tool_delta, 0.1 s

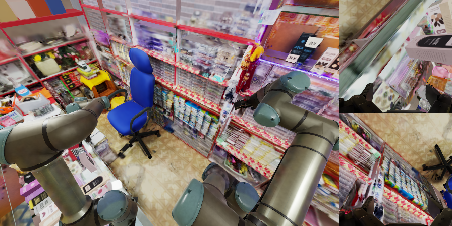R 406 512 521, -1 87 49, -100 1 -4, 87. L -583 832 483, -5 81 -58, 3 -58 -82, 84. Camera 925, 1 73 69, 100 -1 0

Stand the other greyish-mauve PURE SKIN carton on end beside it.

L447471493520513454501
